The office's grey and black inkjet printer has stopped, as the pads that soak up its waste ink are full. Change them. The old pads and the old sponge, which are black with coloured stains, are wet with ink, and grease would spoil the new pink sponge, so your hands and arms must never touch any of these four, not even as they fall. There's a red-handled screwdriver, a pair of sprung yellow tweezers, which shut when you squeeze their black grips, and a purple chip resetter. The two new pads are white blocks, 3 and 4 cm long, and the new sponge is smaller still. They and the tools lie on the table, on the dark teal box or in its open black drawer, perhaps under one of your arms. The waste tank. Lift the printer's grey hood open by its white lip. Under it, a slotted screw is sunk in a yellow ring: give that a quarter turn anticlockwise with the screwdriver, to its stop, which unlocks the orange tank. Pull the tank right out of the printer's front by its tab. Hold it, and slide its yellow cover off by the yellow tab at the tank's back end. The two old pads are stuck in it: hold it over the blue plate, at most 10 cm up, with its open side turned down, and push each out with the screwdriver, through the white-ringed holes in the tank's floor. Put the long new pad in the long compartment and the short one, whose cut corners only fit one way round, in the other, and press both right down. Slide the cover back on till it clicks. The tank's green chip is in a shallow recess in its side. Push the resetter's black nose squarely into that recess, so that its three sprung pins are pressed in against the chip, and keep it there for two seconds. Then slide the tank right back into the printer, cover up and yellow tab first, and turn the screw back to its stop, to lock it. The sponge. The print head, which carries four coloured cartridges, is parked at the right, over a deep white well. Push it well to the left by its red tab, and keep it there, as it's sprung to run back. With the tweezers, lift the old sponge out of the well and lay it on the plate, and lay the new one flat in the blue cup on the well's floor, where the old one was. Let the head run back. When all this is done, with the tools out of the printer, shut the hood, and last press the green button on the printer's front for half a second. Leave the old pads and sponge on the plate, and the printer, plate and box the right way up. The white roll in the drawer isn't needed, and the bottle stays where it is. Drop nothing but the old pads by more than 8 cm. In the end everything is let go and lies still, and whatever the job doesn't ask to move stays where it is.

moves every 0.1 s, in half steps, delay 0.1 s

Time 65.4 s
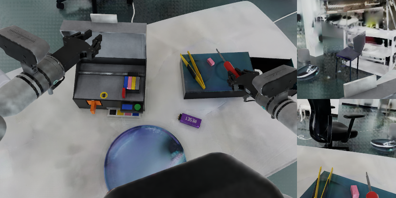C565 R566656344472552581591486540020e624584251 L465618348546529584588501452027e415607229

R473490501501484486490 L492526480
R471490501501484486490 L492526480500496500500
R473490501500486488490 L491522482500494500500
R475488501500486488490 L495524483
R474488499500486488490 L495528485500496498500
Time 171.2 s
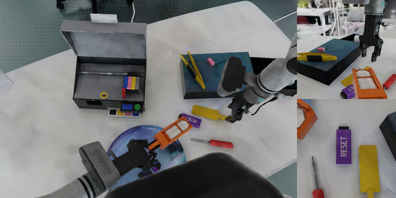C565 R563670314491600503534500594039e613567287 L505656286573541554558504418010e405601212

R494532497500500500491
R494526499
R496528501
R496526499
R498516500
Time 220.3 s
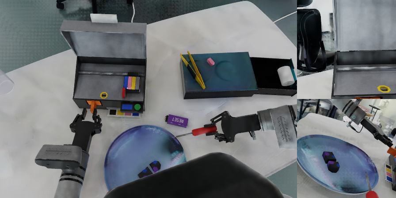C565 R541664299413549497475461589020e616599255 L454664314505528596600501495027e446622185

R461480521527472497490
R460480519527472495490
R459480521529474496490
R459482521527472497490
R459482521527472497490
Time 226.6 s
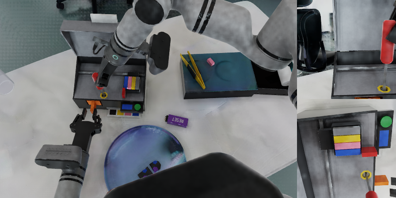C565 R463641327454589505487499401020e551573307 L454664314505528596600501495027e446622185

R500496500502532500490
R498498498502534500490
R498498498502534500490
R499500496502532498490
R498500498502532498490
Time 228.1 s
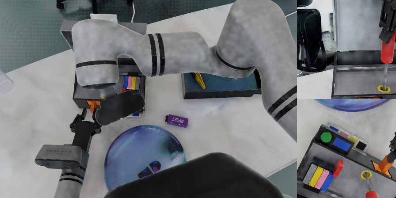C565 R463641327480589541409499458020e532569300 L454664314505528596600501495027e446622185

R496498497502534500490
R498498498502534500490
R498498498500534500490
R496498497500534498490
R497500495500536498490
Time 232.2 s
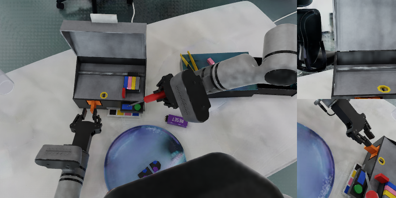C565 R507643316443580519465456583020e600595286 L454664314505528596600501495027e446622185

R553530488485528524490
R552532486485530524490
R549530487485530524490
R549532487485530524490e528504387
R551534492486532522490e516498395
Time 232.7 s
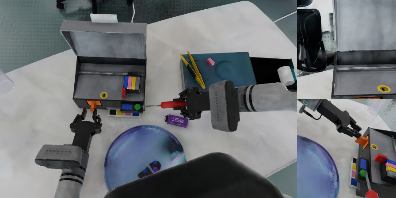C565 R519650313432569525495462592020e613602257 L454664314505528596600501495027e446622185

R549538491486532522490
R544538492486532522490
R542538494484534521490
R540538495486532522490
R537540499488532522490
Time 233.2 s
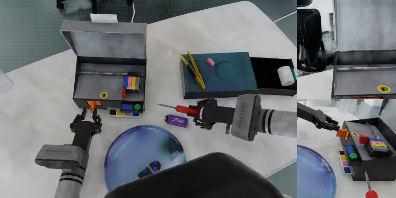C565 R531659311429559537527475593020e612603234 L454664314505528596600501495027e446622185

R534540503488534522490
R529540506488534522490
R529542510490534522490
R522542512492528521490
R512538511490522518490
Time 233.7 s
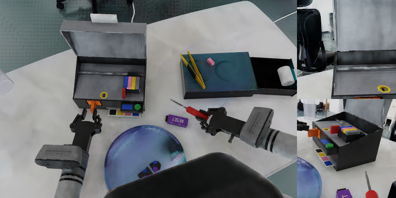C565 R540670312431550552555490583020e603608222 L454664314505528596600501495027e446622185

R508528512493518515490
R503516507498510508490
R500516502
R500518500
R500516502498502502490
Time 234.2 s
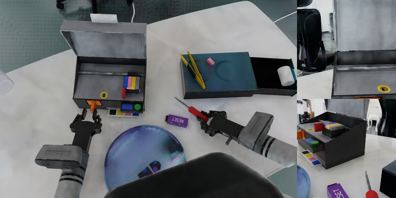C565 R542676314433547557564498577020e596612221 L454664314505528596600501495027e446622185

R498514502
R500514500
R500514500
R498514502500502502490
R498510502
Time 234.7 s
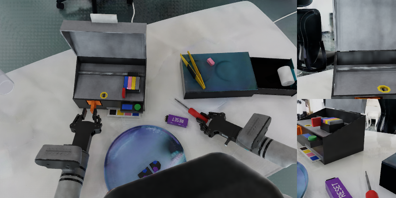C565 R542680314433547558565499576020e595614222 L454664314505528596600501495027e446622185

R498504500
hold
hold
hold
R498502500500500500524
R500502500500500500524
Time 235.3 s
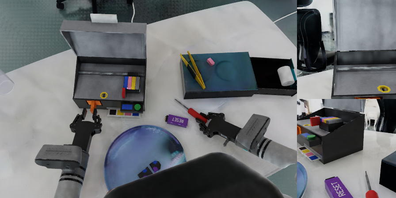C565 R542681314433546558565500576022e594614222 L454664314505528596600501495027e446622185

R500500500500500500518
hold
hold
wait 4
R505476495
R510452492
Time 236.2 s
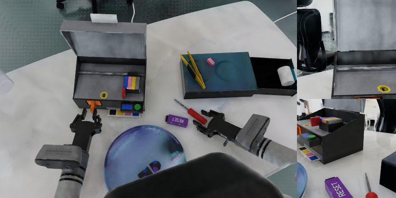C565 R542680314433546558565500576043e594614222 L454664314505528596600501495027e446622185

R512456500497502495500
R512470511493506493500
R515472529492514488500
R518472542489518486500
R518466544489516486500
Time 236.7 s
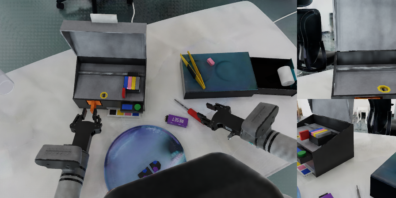C565 R544670318440553560572504569043e601608220 L454664314505528596600501495027e446622185

R516470534496512487500
R517462540494516487500
R510456551486526487500
R499452559487526483500
R486472542490518488500
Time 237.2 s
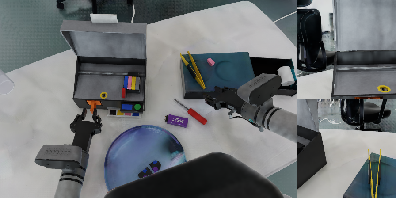C565 R548660329459566563585504552043e601611228 L454664314505528596600501495027e446622185

R480488529495510493500
R484500519495508495500
R488498518497506495500
R489496514498504498500e496504532
R491498513498506498500e500502531
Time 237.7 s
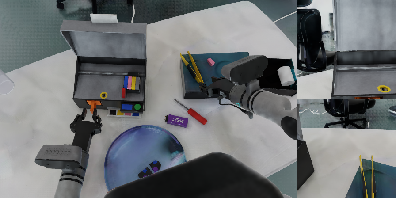C565 R545658336469571563590501543043e593620241 L454664314505528596600501495027e446622185

R494500511497504495500
R492498511497504495500
R494500509
R497502506
Re507496507
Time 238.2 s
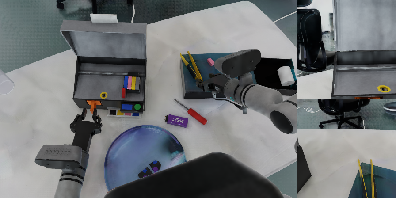C565 R543657338473573563592500539043e591621247 L454664314505528596600501495027e446622185

Re507496505
hold
hold
hold
R490512522500502498500
R479524545503504496500
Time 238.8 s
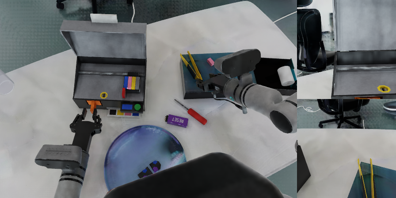C565 R544658340474573563592499539043e592621249 L454664314505528596600501495027e446622185

R472524550
R475522546e494496542
R486510528e508492530
R493508525
R493512527
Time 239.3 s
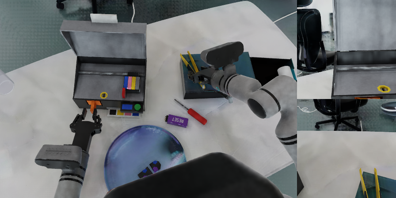C565 R539663350476573564593498537043e588621257 L454664314505528596600501495027e446622185

R493512527
R495504517
R495504513e509492518
R495506515e509492518
R497506516
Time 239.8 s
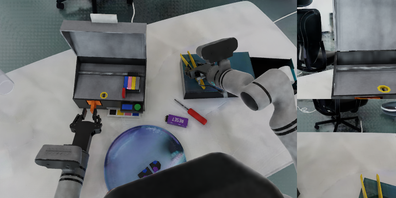C565 R537666355476573564593498537043e588620261 L454664314505528596600501495027e446622185

R495504513
R496504511
R496504511
R496506511
R497502507
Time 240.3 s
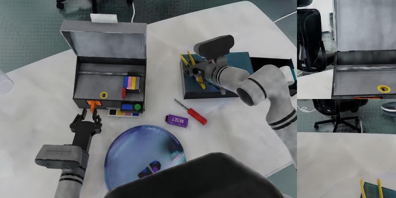C565 R536667358476573564593498538043e587620264 L454664314505528596600501495027e446622185

hold
hold
hold
hold
R500500500500500500478
R500500500500500500478
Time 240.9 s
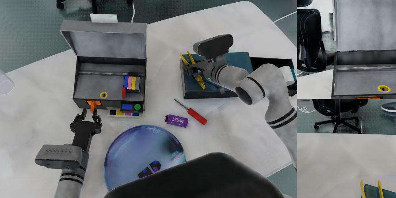C565 R536667358476573564593498538039e587620265 L454664314505528596600501495027e446622185

R500500500500500500486
hold
hold
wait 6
L508490502492512498500
L516480503484526497500
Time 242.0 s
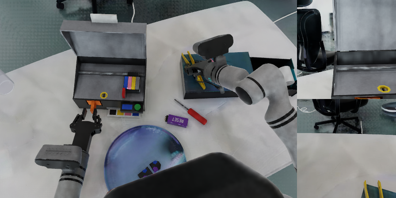C565 R536667358476573564593498538023e587620265 L455664314506529595600500493027e445622186

L521476508480528498500
L526482511476526499500
L532484512478520500500
L528486512483514503500
L529488510483512503500
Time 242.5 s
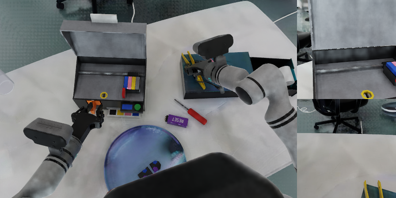C565 R536667358476573564593498538023e587620265 L460659316525546585596495474027e435621193

L522488510487508502500e475498542
L522486510491506504500e478496541
L521490506488508508500
L525488509489506506500
L527486509489504506500
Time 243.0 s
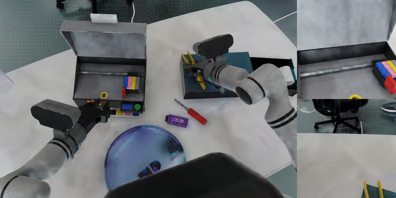C565 R536667358476573564593498538023e587620265 L466657318529557577595494469027e432622204

L525488507491504504500e482490550
L517490507495504503500e473486533
L509496504497502506500
L514498503495500505500
L522496502495500503500
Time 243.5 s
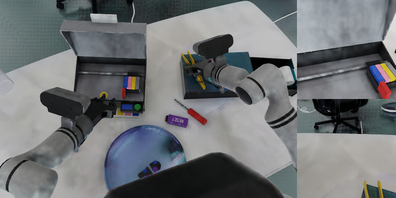C565 R536667358476573564593498538023e587620265 L470655319528563572595495468027e430621213

L520494504497500504500e490492529
L518496503e482488527
L509496504499502506500
L508496502497500506500
L512496502
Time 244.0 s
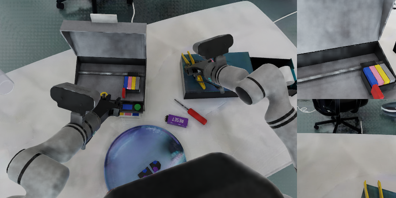C565 R536667358476573564593498538023e587620265 L474655320525567570595497468027e429619219

L514496503498500502500e490488522
L512498500e483486525
L504498503499500504500
L504500503497500504500
L510498502
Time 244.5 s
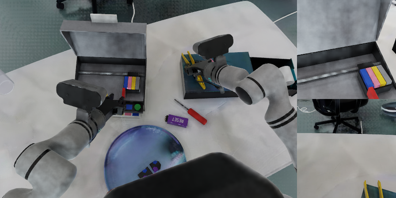C565 R536667358476573564593498538023e587620265 L476654320524568569595498469027e428618224

L512496502498500502500e491488523
L510498502e487484526
L506498503499500506500
L506500501
L510498502
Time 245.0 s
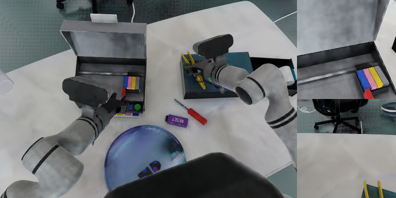C565 R536667358476573564593498538023e587620265 L478654320522570568595500469027e427615228

L506500501e491488515
Le489488512
hold
hold
L502508509
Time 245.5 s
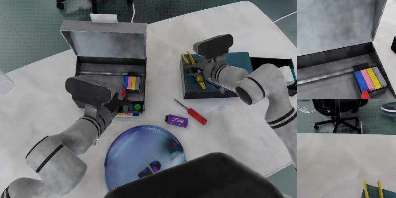C565 R536667358476573564593498538023e587620265 L479654320522570568595500469027e426614230

L505516515
L509518518
L512518521e500488522
L509510514e494484521
L500508512
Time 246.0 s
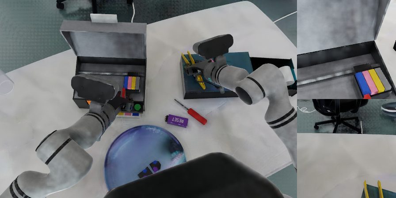C565 R536667358476573564593498538023e587620265 L481658324522570567595499470027e427613232

L497514514
L488512510
L481502504e481484504
L471498504e473482501
L479500502
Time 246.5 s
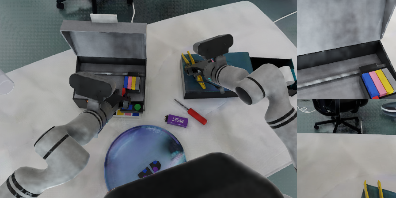C565 R536667358476573564593498538023e587620265 L478660326523570567595499469028e424611233

L475500503
L467500504
L461500503
L461500503
L467500504
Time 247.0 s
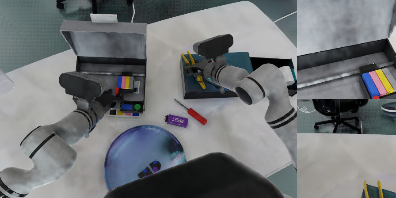C565 R536667358476573564593498538023e587620265 L473660327523570567595499468028e420609232

L467502504
L463502503
L458502504
L458502504
L463502503
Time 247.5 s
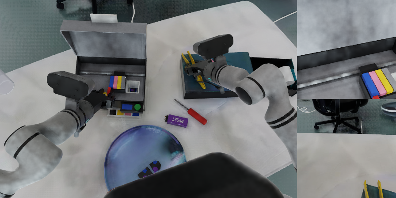C565 R536667358476573564593498538023e587620265 L467659327523570567595499468028e415606230

L463500503
L465500503
L467502504
L469502504
L469502502
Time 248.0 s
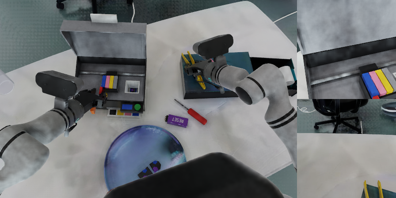C565 R536667358476573564593498538023e587620265 L460659327523570567595499468028e412604228

L469500502
L475500503
L479502502
L479502502
L477500502
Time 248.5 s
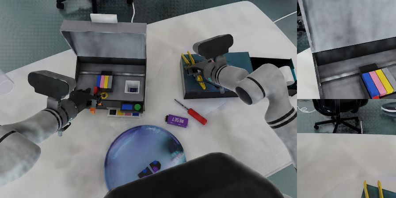C565 R536667358476573564593498538023e587620265 L457659327523570567595499468028e410602227

L477500502
L479502502
L481502502
L481502502
L481500502
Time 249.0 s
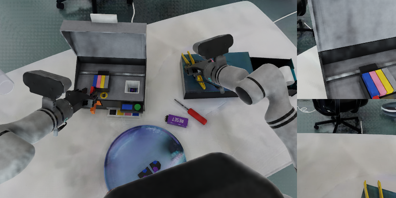C565 R536667358476573564593498538023e587620265 L454659327523570567595499468028e409601226

L479500502
L481500502
L481500502
L481500502
L481500502
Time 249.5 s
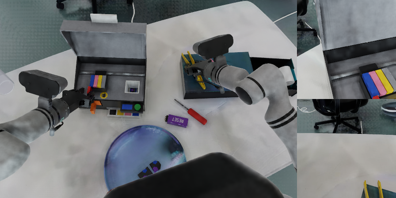C565 R536667358476573564593498538023e587620265 L451659328523570567595499469028e408600226

L481500502
L485500501
L487500502
L491500502
L491500502
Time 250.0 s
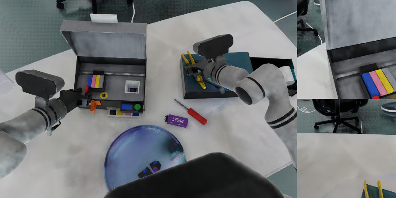C565 R536667358476573564593498538023e587619265 L450659328523570567595499469028e407599225

L491500502
L492500500
L492500500
L491500502
L491500502
L492500500
L492502500
L491500502
L491500502
L492500500
L492500500
L491500502
L494500501
L494500501
L494500501
L494502501
L494502501
L494500501
L494500501
L494502501
L494502501
L494500501
R500472500 L494500501
R500444500 L494502501
R492442500503490493500 L494502501
R485460493503482484500 L494500501
R480474490502476478500 L494500501
R478482490503472476500 L494502501
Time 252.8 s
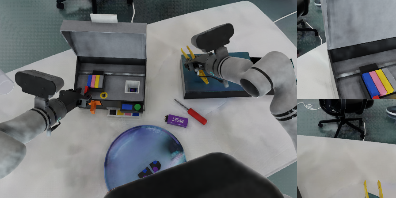C565 R534658357476574563589491545023e588616271 L450659328523570568595499469028e407599225

R478486488503470476500 L494502501
R480486488503470476500 L494500501
R480486488503472476500 L494500501
R480484488503472476500 L494502501
R480484486503470476500 L494502501
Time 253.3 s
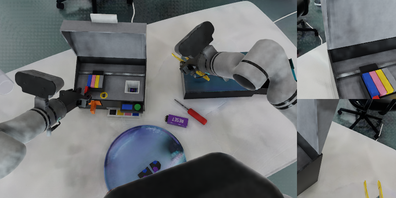C565 R528655353477579557569472566023e589610281 L450659328523570568595499469028e407599225

R480484486503470476500 L494500501
R480484486503472476500 L494500501
R480484486502472478500 L494502501
R481484484502470478500e492462539 L494502501
R483484484503470476500e488460538 L494500501
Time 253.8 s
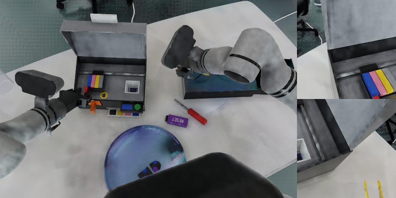C565 R523652349479583552542459581023e586604290 L450659328523570568595499469028e407599225

R482482488503470476500 L494500501
R480484488503470476500 L494502501
R482486486503472476500 L494502501
R480486486502472478500 L494500501
R480486488502470478500 L494500501
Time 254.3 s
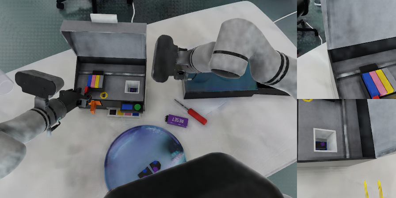C565 R518648345483586549508452587023e580595298 L450659328523570568595499469028e407599225

R480486488504470478500 L494502501
R480486490504472478500 L494502501
R480488490503472476500 L494500501
R478488490503470476500 L494500501
R476488487504470478500 L494502501
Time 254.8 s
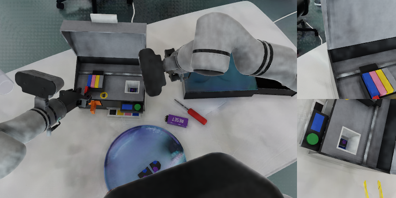C565 R513645341489588547474452584023e572588304 L450659328523570568595499469028e407599225

R474490489504472478500 L494502501
R474490489502470478500 L494500501
R471490490504470478500 L494500501
R475492493504472478500 L494502501
R473494491504470478500 L494502501
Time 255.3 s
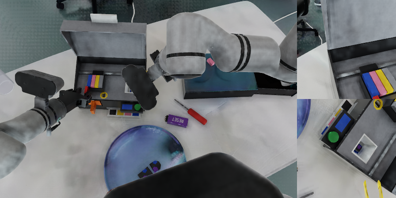C565 R506643339494588547443458570023e562582307 L450659328523570568595499469028e407599225

R473494493504470478500 L494500501
R471496492504470478500 L494500501
R469496494504472478500 L494502501
R467498493504472478500e458472498 L494502501
R466498495504470478500e460474496 L494500501
